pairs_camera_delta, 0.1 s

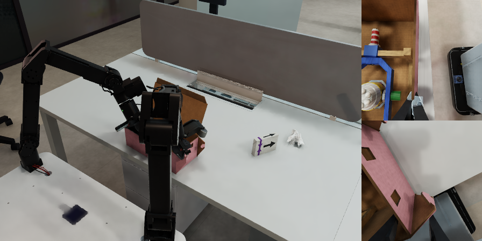R -5 114 1124, 15 77 62, 41 53 -75, 34. L -133 60 1203, 45 88 16, -64 44 -63, 2. Camera 833, 0 -82 -57

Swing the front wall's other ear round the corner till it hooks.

R: position x=+2 y=-3 z=+4 rotation rx=+0.5 ry=-6.2 rz=-5.0 grip=-8 | L: position x=-1 y=+3 z=+4 rotation rx=+0.4 ry=-0.5 rz=+0.8 grip=-2
